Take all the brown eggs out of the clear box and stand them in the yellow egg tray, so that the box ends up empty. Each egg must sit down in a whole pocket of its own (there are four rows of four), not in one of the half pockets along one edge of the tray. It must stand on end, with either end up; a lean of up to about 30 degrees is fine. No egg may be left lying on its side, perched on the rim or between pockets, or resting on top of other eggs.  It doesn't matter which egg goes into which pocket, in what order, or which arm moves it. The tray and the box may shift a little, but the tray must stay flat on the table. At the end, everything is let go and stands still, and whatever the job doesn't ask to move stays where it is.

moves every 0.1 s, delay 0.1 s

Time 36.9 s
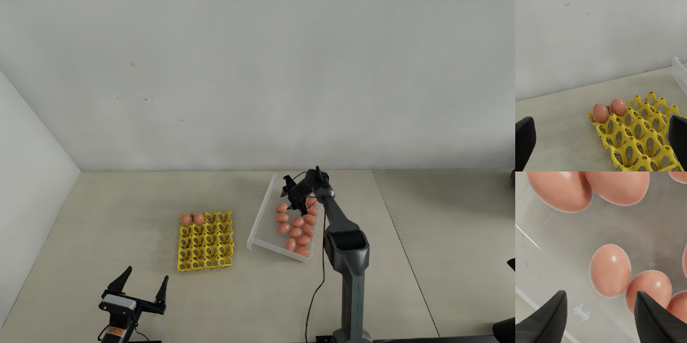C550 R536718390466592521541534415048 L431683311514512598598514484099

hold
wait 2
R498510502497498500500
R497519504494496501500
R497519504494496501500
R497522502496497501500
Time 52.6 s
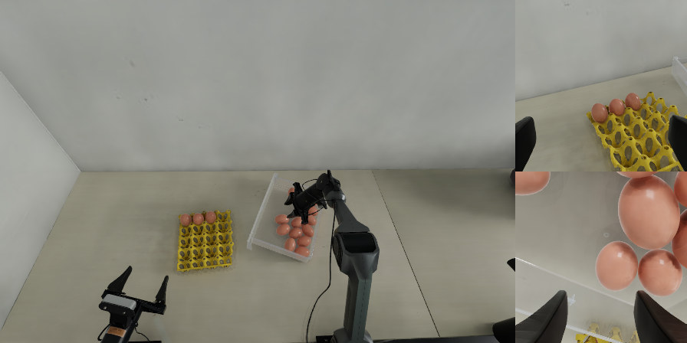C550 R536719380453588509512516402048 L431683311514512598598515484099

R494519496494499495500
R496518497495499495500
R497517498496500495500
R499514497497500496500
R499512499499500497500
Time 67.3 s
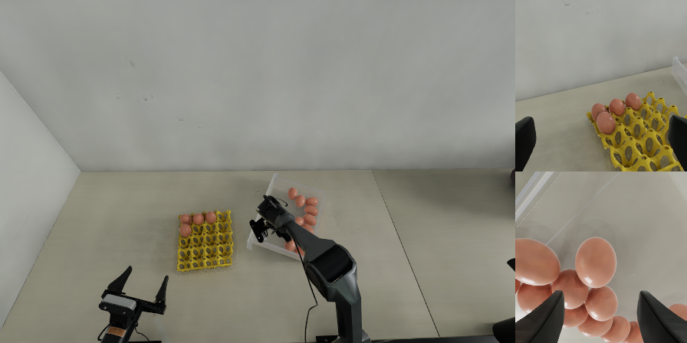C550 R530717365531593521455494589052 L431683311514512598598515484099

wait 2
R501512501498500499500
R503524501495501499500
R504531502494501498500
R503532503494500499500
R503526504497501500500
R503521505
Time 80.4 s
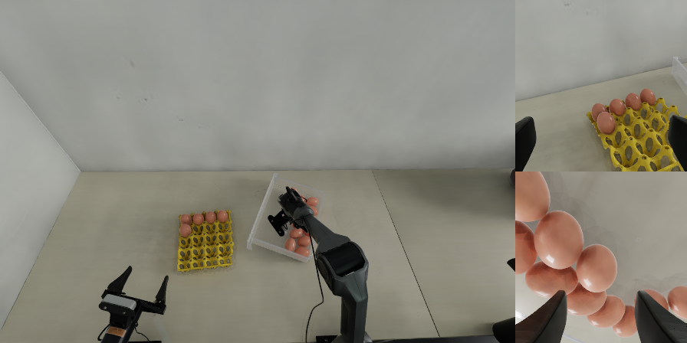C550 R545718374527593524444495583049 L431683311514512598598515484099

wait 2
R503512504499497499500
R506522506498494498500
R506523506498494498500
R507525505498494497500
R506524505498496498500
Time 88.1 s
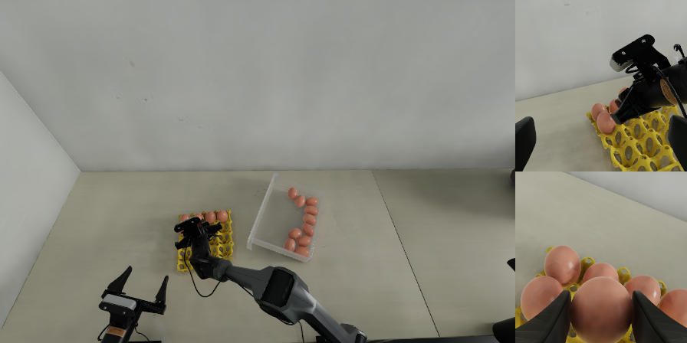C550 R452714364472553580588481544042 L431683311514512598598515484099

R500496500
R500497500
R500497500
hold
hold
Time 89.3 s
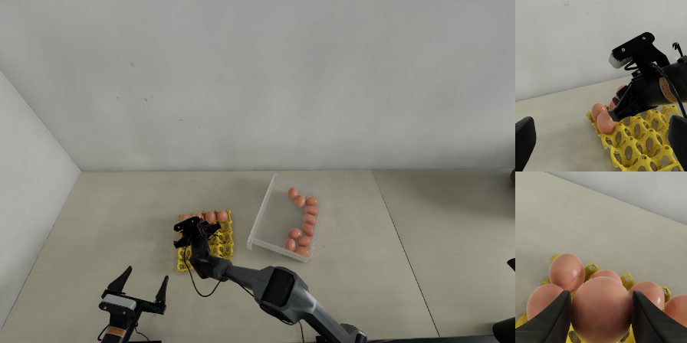C550 R450713365468551580588485544042 L431683311514512598598515484099

R499532507497497503500
R501529503498498501500
R501524500
R501520499
R502516500
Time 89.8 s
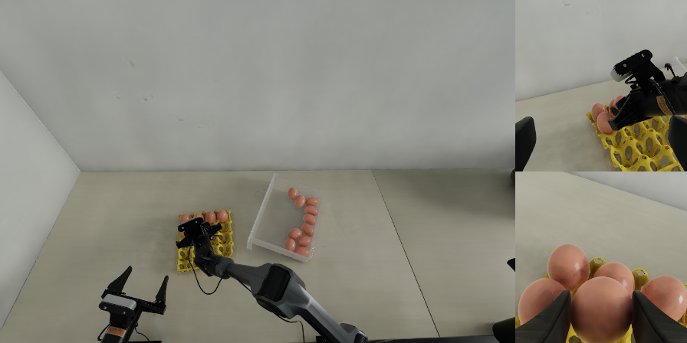C550 R449721367464551578588490547042 L431683311514512598598515484099

R502515499498499499500
R502514499497499498514
R503513499497499498506
R503513499498499498500
R503513500
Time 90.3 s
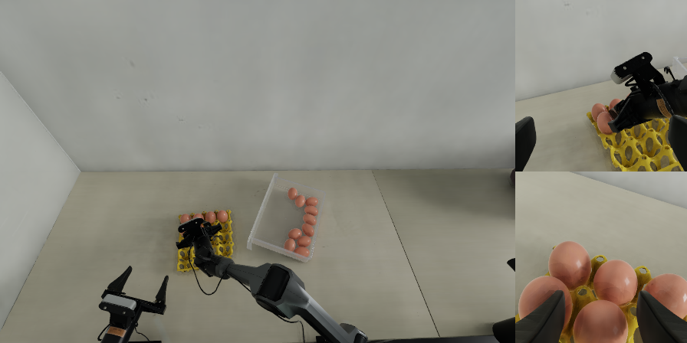C550 R449721367464551578588490547050 L431683311514512598598515484099

R503511500
R502508500
R501504500
R500495498
R500487496
R500476494
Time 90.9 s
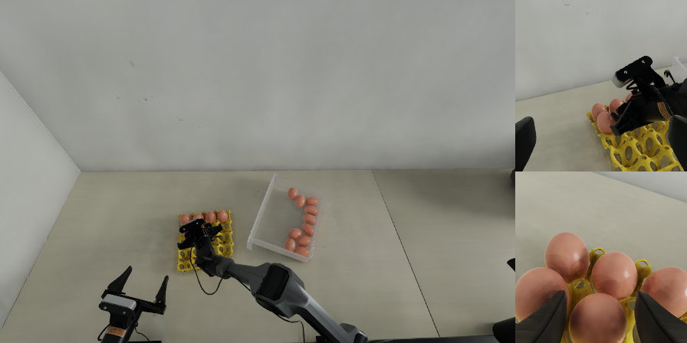C550 R450724367464552577587489548048 L431683311514512598598515484099

R499464492
R512464492498501501500
R527471491496502502500
R535479491494503501500
R539487493490503502500
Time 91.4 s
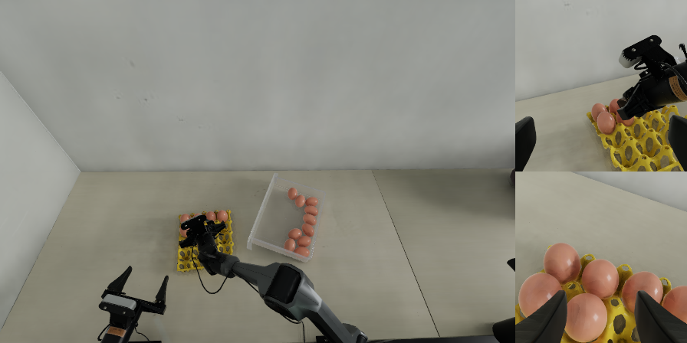C550 R455715364465555576587490547048 L431683311514512598598515484099

R541490494487505503500
R542492494485505503500
R542493493485505502500
R542495493484504502500
R541496493484504502500
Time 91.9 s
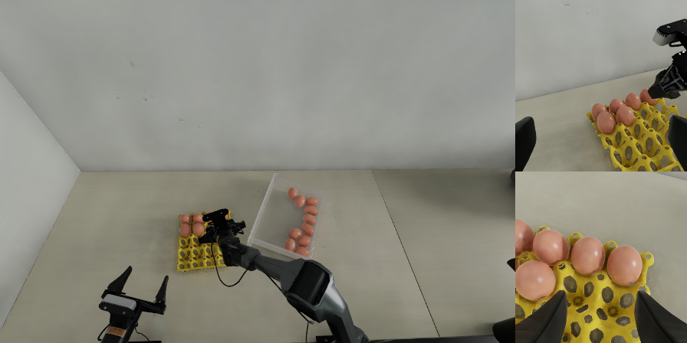C550 R476713362471570565592500540048 L431683311514512598598515484099

R540496492484504503500
R540497492484504503500
R539497492485504503500
R540497492485504503500
R542498491484504502500
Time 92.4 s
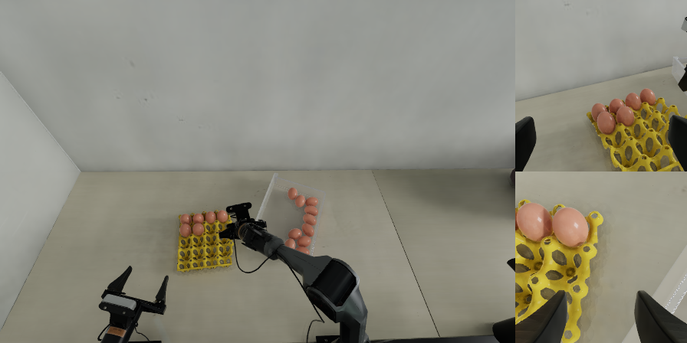C550 R493713360474583550594511532048 L431683311514512598598515484099

R542499491484504502500
R542500490483504502500
R541500490483504502500
R540500490484504502500
R540500490484504502500
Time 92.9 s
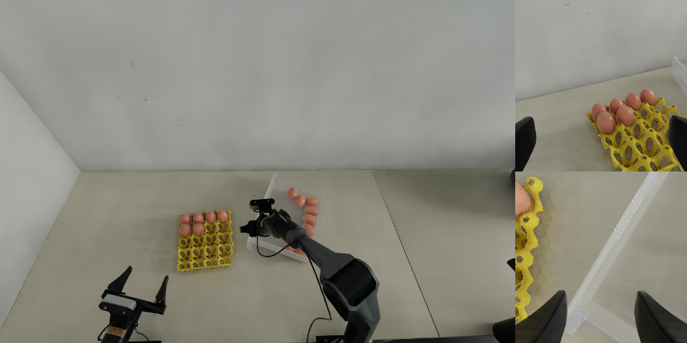C550 R512714358476592531596518521048 L431683311514512598598515484099

R540500490484504502500
R539500490484504503500
R537500491484504503500
R532499493486503503500
R526500495487503503500
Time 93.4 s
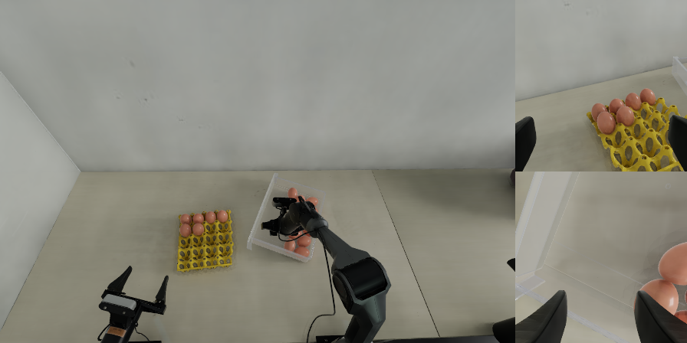C550 R529715355477596512597522509048 L431683311514512598598515484099

R521501495489502502500
R511499497493501502500
R508499497493501502500
R507499498493501502500
R507500498493501502500
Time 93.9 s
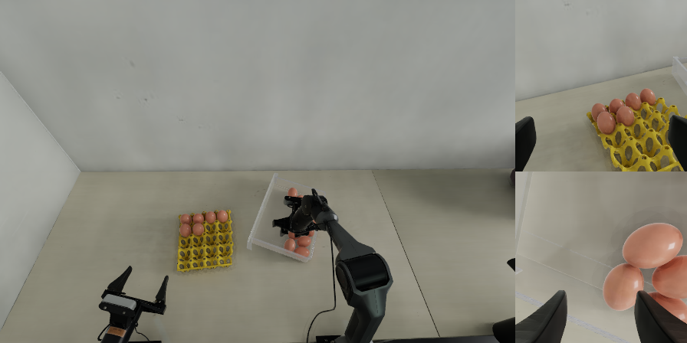C550 R537716354476597502597524503048 L431683311514512598598515484099

R507500497493501502500
R505500498494501502500
R503499499495501502500
R502500499495501502500
R502501498493501502500
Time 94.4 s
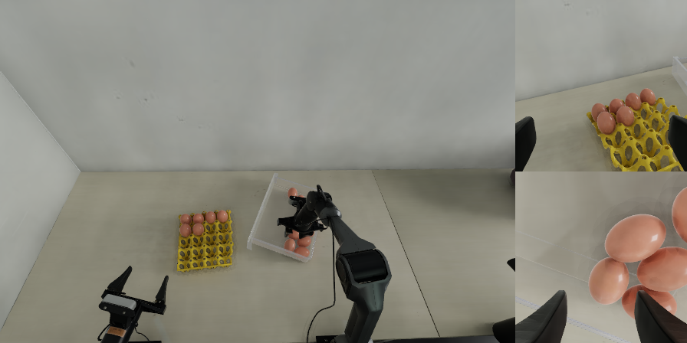C550 R540717354476597495597524499048 L431683311514512598598515484099

R501501498494501502500
R499499499496500502500
R497497500
R496496501
R496497500
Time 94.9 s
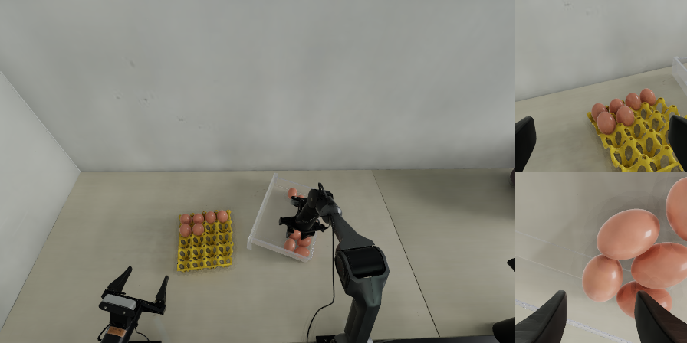C550 R541718353475596490597524497048 L431683311514512598598515484099

R496497500
R497498500
R498498500
hold
hold
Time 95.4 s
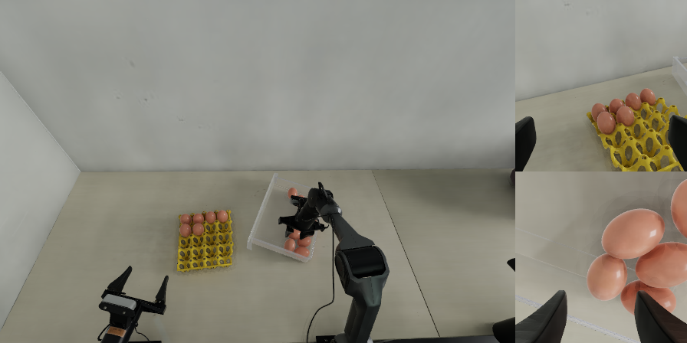C550 R541717353474596490597526497048 L431683311514512598598515484099

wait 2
R497513496496504496500
R495523493493507493500
R495523493493507493500
R496523494494505493500
R498521495496504494500
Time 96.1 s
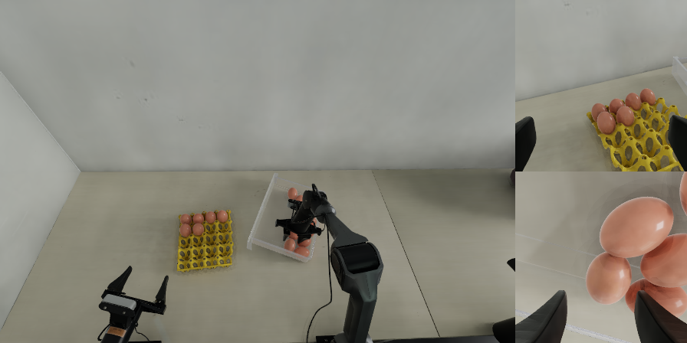C550 R538723351478596483597520489048 L431683311514512598598515484099

R498520496497504495500
R499516498498503496500
R500514498499502497500
R500512498
R500512499
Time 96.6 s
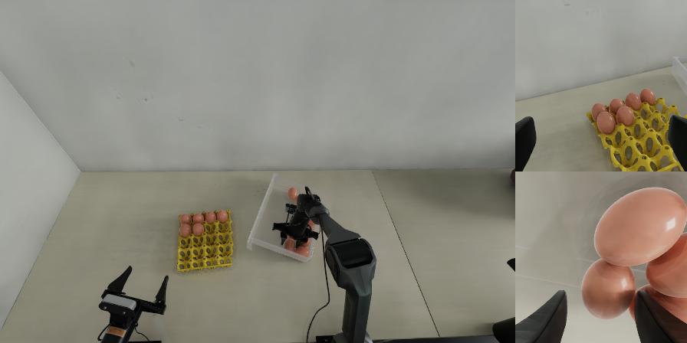C550 R538728349481596480598516485048 L431683311514512598598515484099

R501513499
R501510499
R500509499
R500509499
R500508499
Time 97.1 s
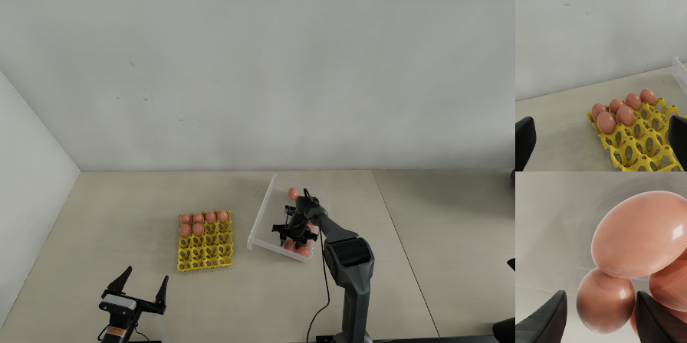C550 R538731350481596481598516485048 L431683311514512598598515484099

R501506499
R501505499
R501504498
R501504498501500499495
R501504499501500499495
